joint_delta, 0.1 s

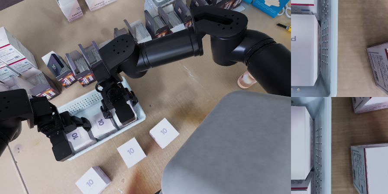R joints -79 -10 100 -75 7 -21 77, 367 54 104, -18 2 -98, 5 100 1, 83. L joints -89 51 -110 -85 -22 -53 -61, 375 252 104, -17 1 -99, 5 100 1, 83. Camera 164 72 882, 25 -16 -95, -53 -85 0

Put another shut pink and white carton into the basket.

R506503504506505498496489 L505497500505492502506489
